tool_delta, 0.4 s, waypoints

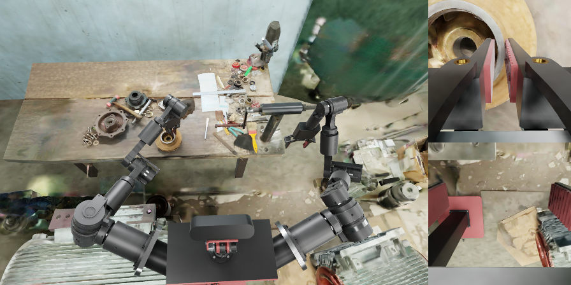R 435 1190 607, -2 100 3, 100 1 3, 86. L -226 1287 742, -8 99 10, 80 0 61, 10. Camera 1343, 1 88 47, 100 -1 0

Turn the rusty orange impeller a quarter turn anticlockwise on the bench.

R500500500 L502500500499501500514
